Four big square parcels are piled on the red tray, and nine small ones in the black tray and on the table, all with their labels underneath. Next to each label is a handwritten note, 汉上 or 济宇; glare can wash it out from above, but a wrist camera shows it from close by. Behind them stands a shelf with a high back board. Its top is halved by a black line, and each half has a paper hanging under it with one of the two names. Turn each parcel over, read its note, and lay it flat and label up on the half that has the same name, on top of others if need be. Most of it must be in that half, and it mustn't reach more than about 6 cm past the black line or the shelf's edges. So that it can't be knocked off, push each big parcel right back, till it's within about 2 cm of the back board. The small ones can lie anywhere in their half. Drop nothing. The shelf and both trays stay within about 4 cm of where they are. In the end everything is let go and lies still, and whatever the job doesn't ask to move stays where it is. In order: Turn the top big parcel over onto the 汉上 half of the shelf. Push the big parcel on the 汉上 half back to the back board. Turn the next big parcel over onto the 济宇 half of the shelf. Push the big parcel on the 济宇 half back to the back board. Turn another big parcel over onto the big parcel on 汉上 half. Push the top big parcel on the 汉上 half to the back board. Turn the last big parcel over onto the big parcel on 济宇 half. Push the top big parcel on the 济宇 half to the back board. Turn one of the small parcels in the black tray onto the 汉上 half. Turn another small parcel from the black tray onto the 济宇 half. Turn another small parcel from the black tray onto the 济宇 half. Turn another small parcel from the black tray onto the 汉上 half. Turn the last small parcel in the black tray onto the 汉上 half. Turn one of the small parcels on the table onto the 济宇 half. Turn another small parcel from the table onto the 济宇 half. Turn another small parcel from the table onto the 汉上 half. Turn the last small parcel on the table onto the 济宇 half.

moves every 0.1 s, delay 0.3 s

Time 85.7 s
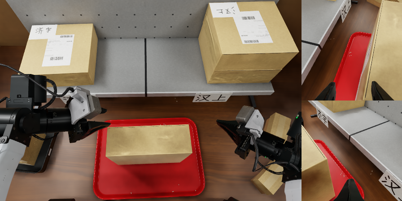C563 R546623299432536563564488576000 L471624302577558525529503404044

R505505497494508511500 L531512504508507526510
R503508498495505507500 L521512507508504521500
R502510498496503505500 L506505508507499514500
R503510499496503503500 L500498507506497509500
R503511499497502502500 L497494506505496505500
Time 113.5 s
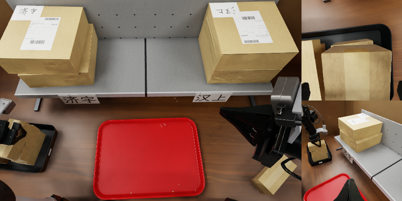C563 R529578287418526551553500585000 L382660304506597524598499480094

L501501506
L501501505
L501500505
L501500505500499501460
L501500505500499501460
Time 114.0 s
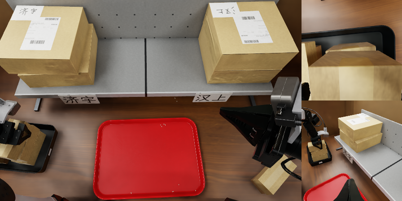C563 R529578287418526551553500585000 L382664305506597524598499482094

L501500504500499501460
L500500503500500500460
L500500502500500500460
L500500502500500500460
L500500502
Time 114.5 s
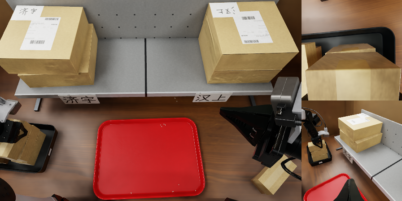C563 R529578287418526551553500585000 L383664305505597524598499483060

L499500502
L500500502
L499500502
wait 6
R499510503494501504540 L498494502
R497519506488502509540 L497488503
R494538510475505518540 L499470504501500500490
R491550512464508526540 L501451504503499502490
R490559512453509532540 L521447508511490504490
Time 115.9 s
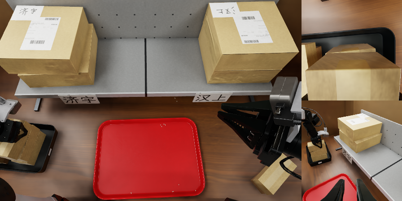C563 R529580288418525551553501585027 L383664306505597523599499483060

R490562513446510535526 L541452510518482506490
R491562514444509536510 L568461507525475501490
R492561514444509536500 L581470504529471494490
R493558514444508535500 L587479502530472482490
R494555514445507534500 L588482502530474474490
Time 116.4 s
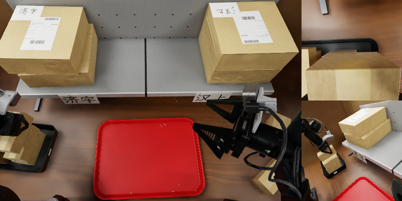C563 R525601295414516548550544575091 L392652309500595532599503489060

R494551515449505531500 L587484502529478464490
R495550516450504530500 L587484502527483456490
R496545514455503526500 L584486501521488449490
R498539512459503523500 L584487500516493444490
R499526509470503516500 L580489499509498442490
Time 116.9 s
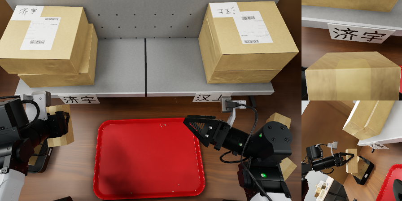C563 R521622300411503545523589539092 L429644312506571570598483509060

R500514507479503510500 L576490497504501441490
R501505505488503506500 L568492497498504443490
R502502504494503503500 L563495497493507446490
R502502504496503502500 L555497499489509451490
R502502504498503501500 L552501499486511455490
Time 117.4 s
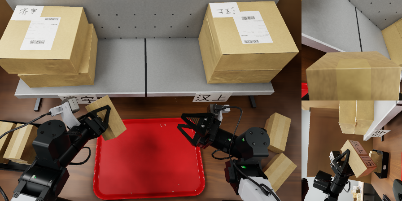C563 R520634303410501544502600502092 L465637315544531584565424494060

R502502504498503501500 L538503498486509466490
R502501503 L526500497488507474490
R501501502 L512499497492504485490
L504497497496502491490
L500496497499501496490
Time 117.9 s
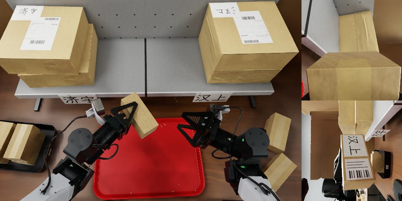C563 R520635304411500545499600498092 L487635316566505575512401496060

L499495497
L499495497
L499495497
L500495497
L499494498
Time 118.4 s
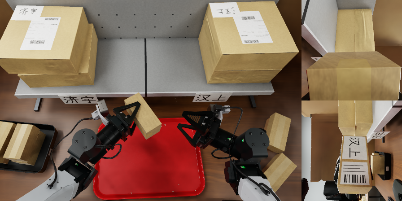C563 R520635304412500547499600498092 L489636315567503574502400503060

L499495499
L499497499
hold
hold
hold
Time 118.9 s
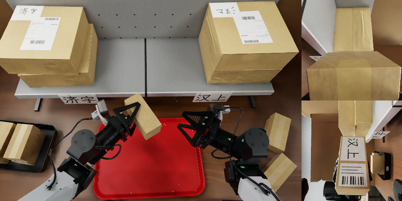C563 R520635304412500547499600498092 L490635315568502573501400502060

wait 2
R490500499
R480501498
R464501498
R453502500499503501500
R453502506499506501500
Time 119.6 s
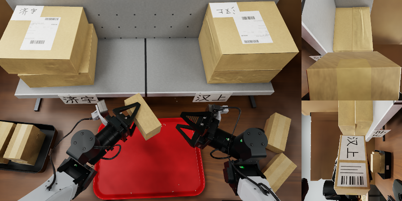C563 R518635303411500545499600498092 L490635314568502573501400502060

R458501513498509501500
R468497519500510500500
R474489521502510501500
R486485519503508502500 L501498501
R494485515503506502500 L501497501
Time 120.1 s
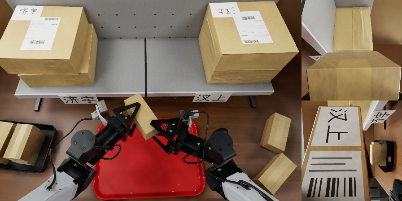C563 R497639299408503539500600494092 L490635314568502573501400502060

R499485513503505502500 L501497501
R498485511503503502500 L500497501
R498485509503502502500 L500497501
R497485508503502502500 L500497501
R498488506503501502460 L500497501
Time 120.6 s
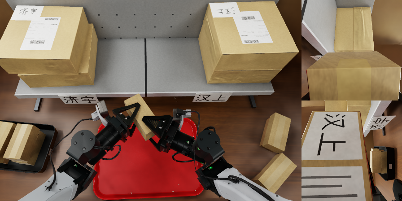C563 R493640302411504545501600494092 L489635314568503573502400502060

R499494503501501501460 L500497501
R500497501500500500460 L500497501
R500500501500500500460 L501497501
R500499501500500500460 L501497501
R500500500500500500460 L500497501
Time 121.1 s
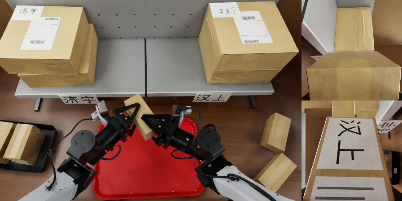C563 R492636304411501546499600497060 L489636314568503573502400502060

L500497501
L500497501
L501497501
L501497501
L500497501
L500497501
L501498501
L501498500
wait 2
L500499501500500499534
L500499501500500499534
L500501500500500500527
L499513498496500502500
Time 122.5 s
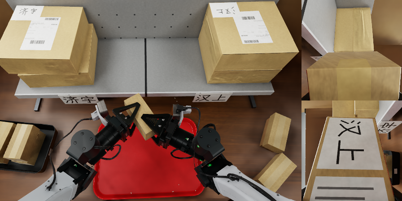C563 R492636304411500546499600497060 L489635315568502573502400502063

L499513498496500502500
L499512498496500502500
L494511493497500501500
L489508487
R501501502501501499490 L476507472499500502500
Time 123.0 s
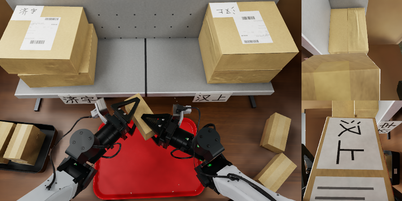C563 R492636304411501546499600497060 L490632315568499573500400499093

R502501504501502498490 L464506462499499503500
R506503518507510489490 L457503467502495511500
R510502531513517482490 L458501477506493518500
R515493544522522474490 L456502487507491529500
R517485551527523468490 L453499492508490537500
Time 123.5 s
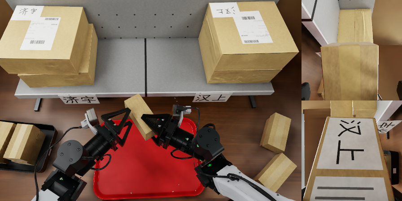C563 R492638305412504547501600494060 L481635306566506575504400504093

R519485553528522463490 L446489494508491544500
R520485553528520459490 L441484495508492550500
R520491553525518455490 L436487494502494553500
R521495552522516453490 L433490494497497555500
R521494550519513451490 L427495494489500555500
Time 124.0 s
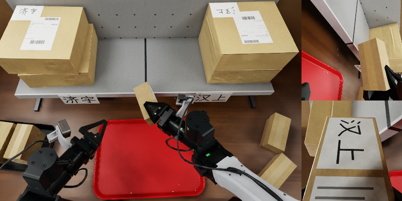C563 R497642320431526568538592503060 L459640300545533583543411513093

R522494549516512450490 L422499494482504554500
R521492547514510450490 L417501492476511549500
R521493546512508449490 L413502491471518544500
R519496542509507454490 L411503489468528536500
R518499538507505459490 L411503488467535528500
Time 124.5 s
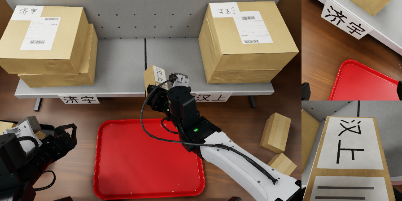C563 R504644339465546582585553506060 L430640296507567574584456532093

R513504530505504472490 L413502488472543519500
R509508523504502482490 L416504488475548512500
R507505515503502490490 L438500491484541508500
R504499510503501495490 L458500494491533507500
R504492508503502497490 L481498494496521505500
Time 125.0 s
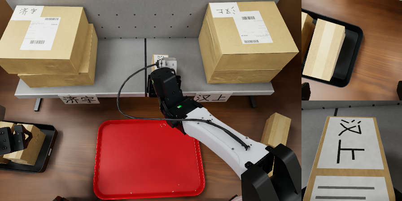C563 R508648353493551586600506504060 L394643292500593536599494516093

R504490507503502499490 L489498496499512504500
R504491507503502499490 L495500496499506502500
R504493506502502499490 L496501496499503501500
R504493506502502499490 L496501497
R504494505 L497501496
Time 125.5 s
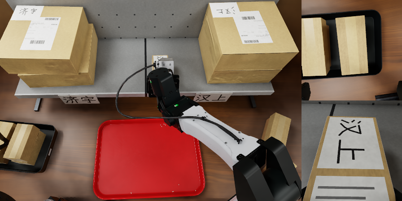C563 R508650354496551586600501504060 L381643292505596526599500484093

R503497503 L497501497
R502500502 L498500498
hold
hold
hold
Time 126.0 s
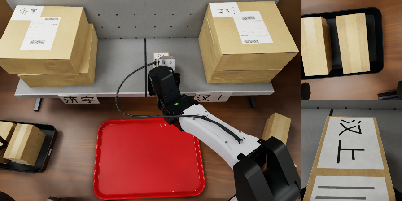C563 R509648356497550587600500503060 L380643291505597525598500481093

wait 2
R500503500 L501509506500498500500
R500507500 L502519512500497500500
R500514500 L507539523499494499500
R501523498 L513556529498492496500
R502525496 L517563530497491495500
R504527492496499497490 L516565525496490494500
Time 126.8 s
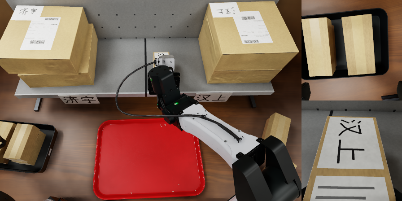C563 R509648357497548587600501503060 L378645293501596527598503483093

R505524491496499497490 L515558518496492495500
R505521492496499497490 L513554512496494495500
R504519492496500498490 L512541506497496496500
R504519492496500498490 L511531503498497497500
R504513485496500498518 L511519501498498498500
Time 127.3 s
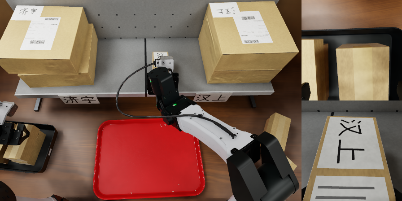C563 R508650358497547588600501503060 L380668305500596527599502489093

R504508479496500498518 L510512500
R503492467497500499516 L510509499
R503474458 L509509499
R500466457 L509509499
R500469462502500503500 L509509499
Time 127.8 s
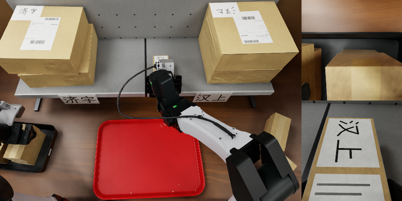C563 R510653356498549587600499502076 L380675307501597526600501492093

R502487474 L508507499499500498460
R502500483 L504504500499500499460
R502507489 L502502501500500500460
R502508489 L501501501500500500460
R501507489 L501501500500500499460
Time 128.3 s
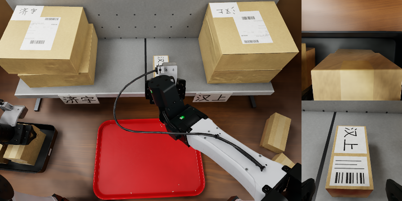C563 R510641344498548588600499503077 L382677306502597524600500492067

R500506490 L502501500500500499460
R500503492
R500499496
R500500497
R500500499
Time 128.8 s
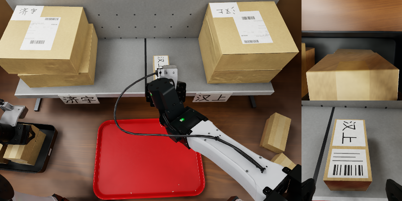C563 R510643342498550587600499502077 L382677306502597524600500492060

hold
hold
hold
R501500495499499508516 L499495502
R502499491499497515516 L498489503
R503496482497494531508 L498470505501500500490
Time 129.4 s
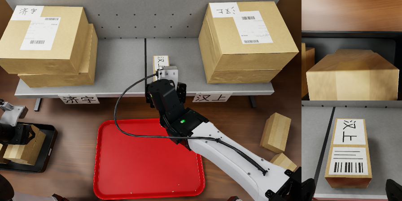C563 R510642341498549587600500502077 L382677306502597524600500493060

R503493477496492544500 L498452507503499501490
R503493472493490553500 L516444513512491505490
R498495468490486556500 L535442517520483507490
R495497464487482557500 L562446513527477502490
R493497460486479557500 L575457510531473495490
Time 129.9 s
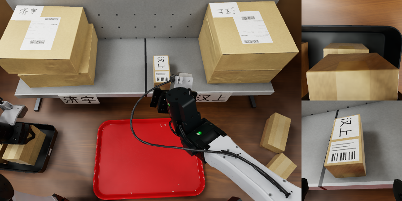C563 R515641335482546587596529504092 L385672305506598520600496493060

R493496455483475555500 L582466507532474485490
R493495450481470553500 L583468507533476477490
R494494446480466548500 L582468507531480467490
R495494442478461544500 L583468506529485460490
R493497448479464532500 L583470505524490453490
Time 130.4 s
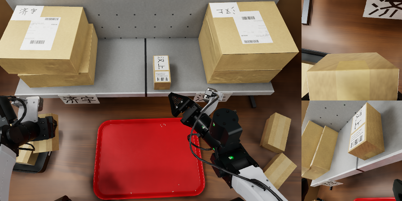C563 R520638323445523580552585511092 L413657310497584555599496512060

R492502456479467522500 L583471503520494448490
R491505469484476512500 L580472502513498444490
R493505481489484506500 L577473501507502442490
R495504488494490503500 L570476500501505443490
R498503494497494501500 L567479500496508445490
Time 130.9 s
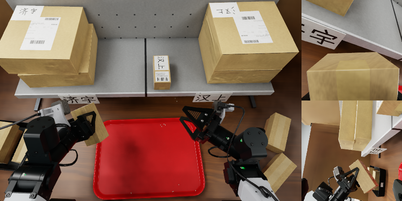C563 R522634308417500556504600505092 L450646314528550582583444506060

R500504496498496500500 L559485500491510450490
R501504498499497500500 L554488500488511455490
R500503499 L536491500489508467490
R500502499 L522490500491506477490
L508491501495502487490
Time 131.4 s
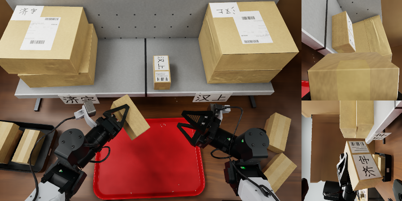C563 R520634304412500547499600499092 L481637315561511578527404493060

L503489500498501492490
L501488500501500495490
L500487500503500497490
L500488501503500498490
L499488501503500498490
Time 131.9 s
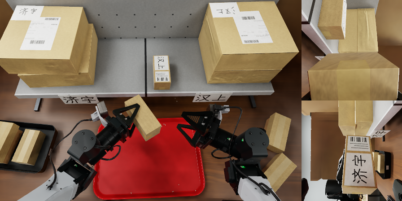C563 R520635304411500546499600498092 L489638315567505574503400504060

L499489501503500498490
L499489501503500499490
L499490501503500499490
L499491501
L500493501
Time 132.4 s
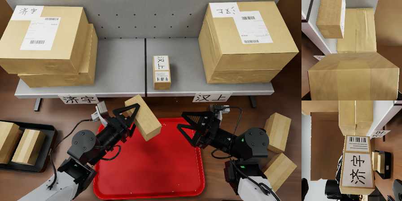C563 R520635304411500546499600498092 L489637315568504573502400504060

L500494501
L501495501
L501495501
L500496502
L500497502
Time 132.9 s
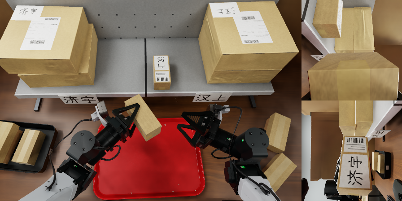C563 R520635304411500546499600498092 L489636314568503573501400503060

hold
hold
hold
R490500500
R480501499
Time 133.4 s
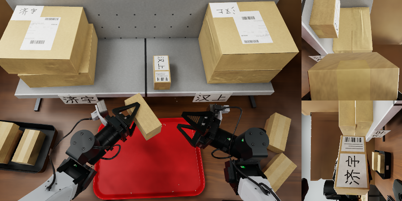C563 R520635304411500546499600498092 L489635314568502573501400502060

R461501498498501500500
R449502499498503500500
R449501506498505500500
R456499514499508500500
R467492518502509500500
R473486518503508501500
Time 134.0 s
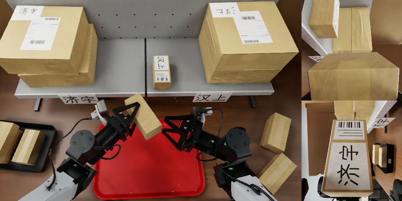C563 R506636300408502540500600495092 L489634314568501573501400501060

R484486515504506501500
R491486511504505501500
R495486508504503501500
R495486506504502501500
R495486506504501501500
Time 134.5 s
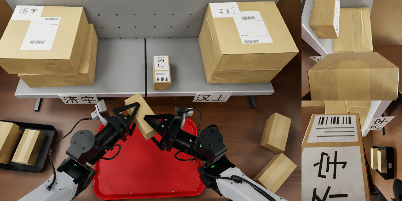C563 R494639303410505544502600493092 L489635315568502573501400501060

R495486505504501501500
R496489504503500501460
R497494501502500501460
R498497500501500500460
R499501499499500500460
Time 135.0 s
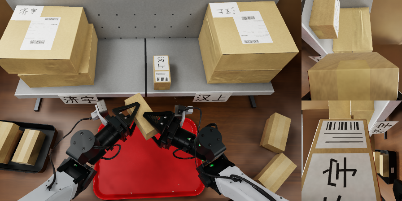C563 R493637304412503547501600495083 L489635315568502573501400501060

R499501499500500500460
R499500499500500500460
hold
hold
hold
